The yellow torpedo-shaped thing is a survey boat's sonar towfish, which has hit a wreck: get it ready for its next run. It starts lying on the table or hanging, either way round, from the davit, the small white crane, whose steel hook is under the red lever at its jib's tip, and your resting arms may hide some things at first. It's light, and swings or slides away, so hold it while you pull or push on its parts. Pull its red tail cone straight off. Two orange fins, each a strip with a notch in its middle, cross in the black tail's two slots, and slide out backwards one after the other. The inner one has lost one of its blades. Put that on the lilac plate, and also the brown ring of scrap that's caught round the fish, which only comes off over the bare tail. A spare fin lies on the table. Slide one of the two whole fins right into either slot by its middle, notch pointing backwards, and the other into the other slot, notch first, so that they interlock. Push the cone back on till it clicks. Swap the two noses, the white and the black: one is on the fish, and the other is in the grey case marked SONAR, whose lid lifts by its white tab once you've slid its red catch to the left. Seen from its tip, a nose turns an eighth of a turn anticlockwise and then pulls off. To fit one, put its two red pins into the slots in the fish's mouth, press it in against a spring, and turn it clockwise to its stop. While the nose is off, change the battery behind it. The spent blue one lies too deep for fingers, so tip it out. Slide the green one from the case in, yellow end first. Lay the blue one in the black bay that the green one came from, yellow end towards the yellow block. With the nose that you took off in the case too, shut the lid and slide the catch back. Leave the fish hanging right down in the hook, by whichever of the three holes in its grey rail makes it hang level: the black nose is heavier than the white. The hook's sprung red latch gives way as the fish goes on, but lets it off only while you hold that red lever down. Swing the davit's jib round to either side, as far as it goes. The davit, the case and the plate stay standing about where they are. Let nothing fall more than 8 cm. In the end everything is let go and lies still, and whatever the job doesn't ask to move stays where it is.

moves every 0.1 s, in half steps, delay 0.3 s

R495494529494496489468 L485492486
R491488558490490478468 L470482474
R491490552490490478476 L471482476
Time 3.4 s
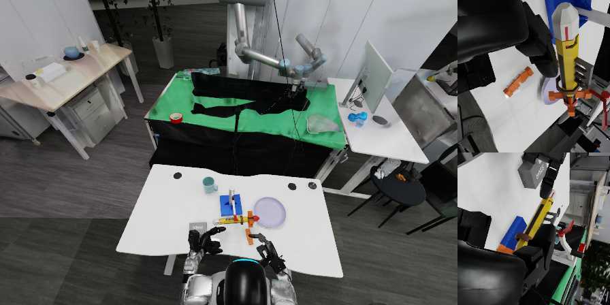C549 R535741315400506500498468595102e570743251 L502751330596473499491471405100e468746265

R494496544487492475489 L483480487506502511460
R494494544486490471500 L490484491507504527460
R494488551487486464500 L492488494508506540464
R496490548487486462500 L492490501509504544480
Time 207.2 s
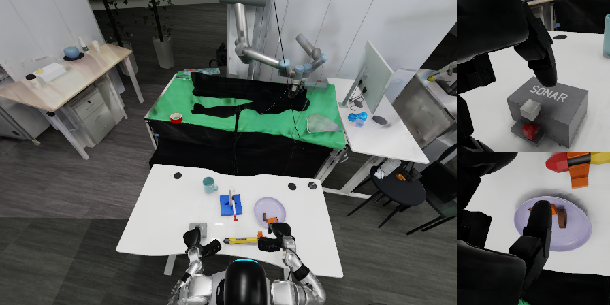C549 R562752333483598493474502596046e593730275 L474774335507598520505520402081e458742267

L506498498
L504500501
L504498501
L504500501
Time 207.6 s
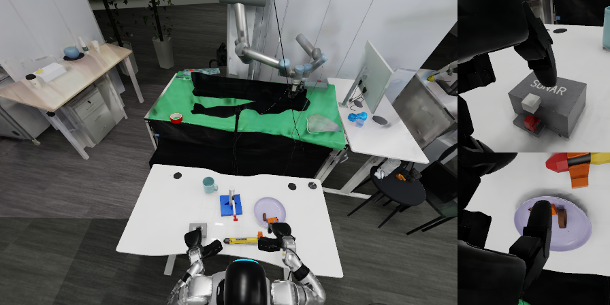C549 R562752333483598493474502596046e593730275 L475774334508598516506516401081e458742267

L504500501
hold
hold
hold
hold
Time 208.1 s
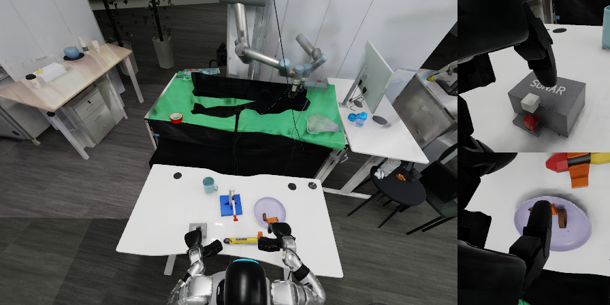C549 R562752333483598493474502596046e593730275 L476774334508598516505515401081e458742268

hold
L529506505497502491473
L558512507493504481473
L568516506491504480479
L571522503488504479491
L575522503488506477500
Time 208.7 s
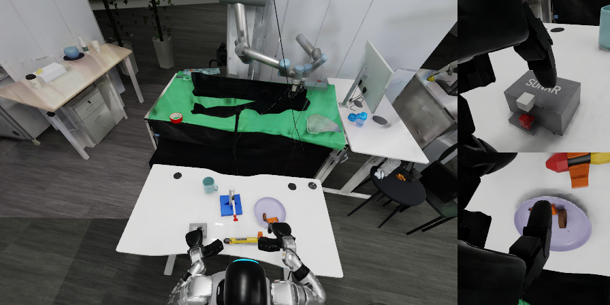C549 R562752333483598493474502596046e593730275 L480774335513598515505515401066e461743269

L573522504488506479500
L575522501486506477500
L575522501486506477500
L573522502488504477500
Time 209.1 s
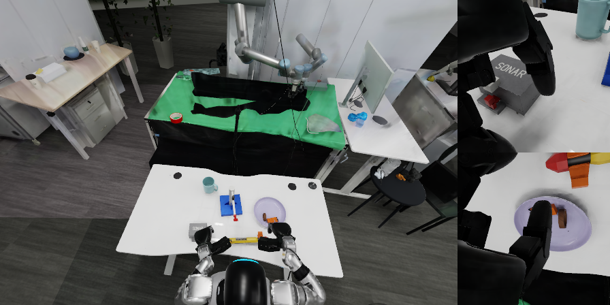C549 R562752333483598493474502596046e593730275 L491776336524596511505510401057e466746273

L550516497490504484500
L542514498493504487500
L539510501494506489500
L543510502493504487500
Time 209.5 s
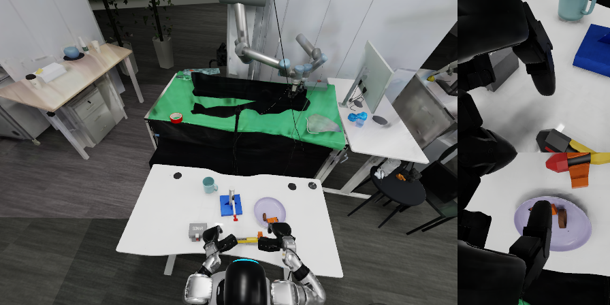C549 R562752333483598493474502596046e593730275 L504779337537593504504503400057e473748276

L538508499496504489500
L533506497497504491500
L527504499497504491500
L527504499497504491500
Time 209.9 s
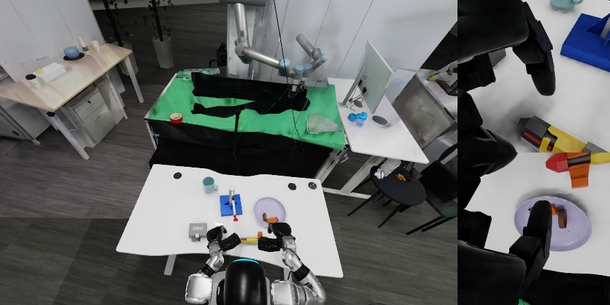C549 R562752333483598493474502596046e593730275 L508780338541591502503500400057e476749278

L527504499497504491500
L526502502497504492500
L523502500497502492500
L516500499498502494500
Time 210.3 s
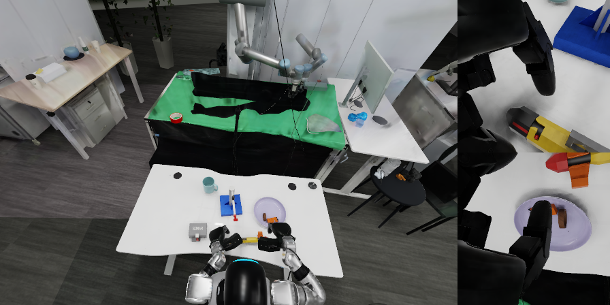C549 R562752333483598493474502596046e593730275 L511781338545590500502498400057e478749279

L512500498
L510500499
L510500499
L510498499
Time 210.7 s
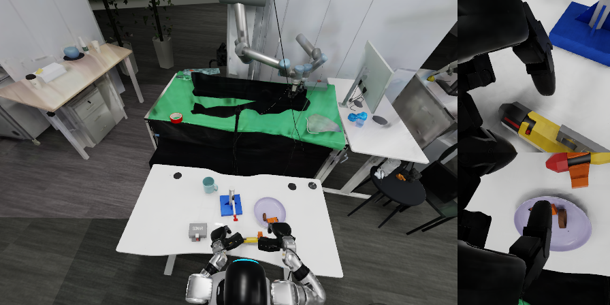C549 R562752333483598493474502596046e593730275 L513782339546589499502498400057e479749279

L508498499
L506498498
L506498498
hold
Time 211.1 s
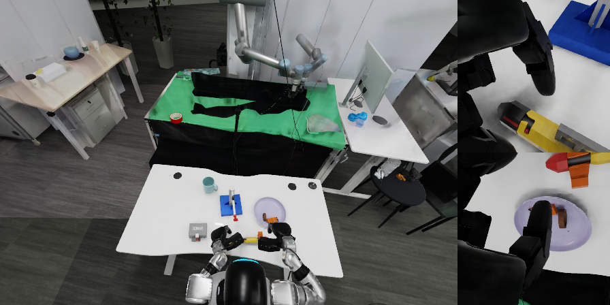C549 R562752333483598493474502596046e593730275 L513782338547588498502497400057e479749279

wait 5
L504510499499504498500
L508518499497508499500
L512524498497512497500
L508522497497510499500
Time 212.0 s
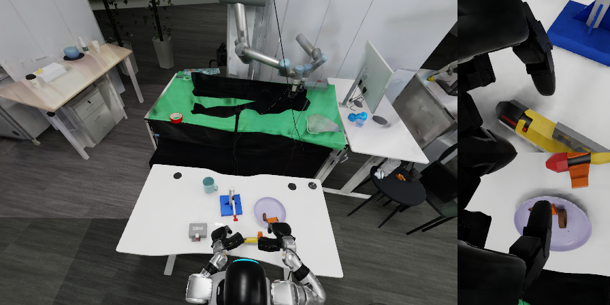C549 R562752333483598493474502596046e593730275 L514781338547588498501498400057e479749279

L506516498497506499500
L502516499498504501500
L502516499
L504516499497504499500
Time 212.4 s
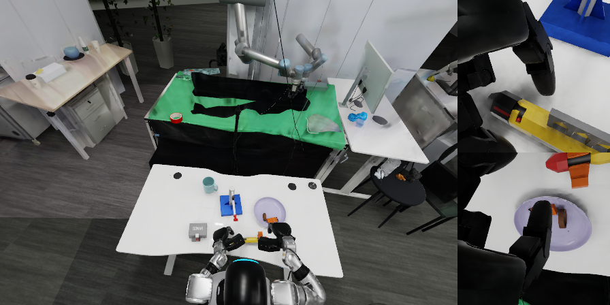C549 R562752333483598493474502596046e593730275 L516784338548587494495496400057e479749280

L504512501499502498460
L503508501499502498460
L498504501500500500460
L498502501500500500470
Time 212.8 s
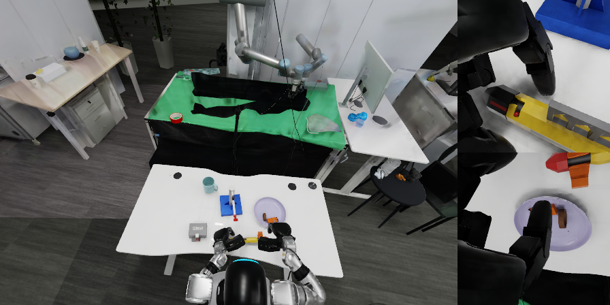C549 R562752333483598493474502596046e593730275 L517787338548587492492496400048e480749281

L498502501500498500476
L498502501500498500476
L496502501500500500476
hold
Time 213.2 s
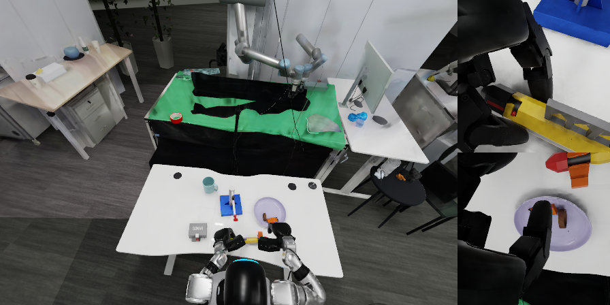C549 R562752333483598493474502596046e593730275 L518787338548587492492496400027e480749281

hold
hold
hold
L497482499
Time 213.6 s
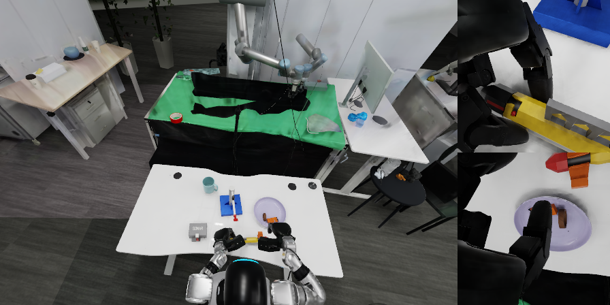C549 R562752333483598493474502596046e593730275 L518787338549587493492496400027e480749281

L497462499
L495434504499496504490
L496418512505496509490
L478404529507494513490
L459398542506492517490
